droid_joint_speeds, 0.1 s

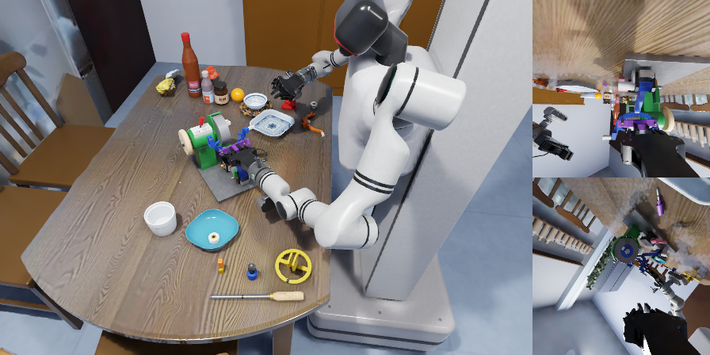R joints 0 94 -94 -36 -35 -104 195, 272 -220 231, 46 88 11, -70 44 -56, 11. L joints -15 -107 145 73 153 -21 -6, 373 -41 136, 62 -77 -17, 77 63 -6, 17. Camera 158 725 807, 11 -70 -71, -99 -15 -1

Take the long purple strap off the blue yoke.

[0.00, 0.00, 0.00, 0.00, 0.00, 0.00, 0.00, 0.85, -0.10, 0.11, 0.06, 0.06, -0.12, 0.02, -0.25, 1.00]
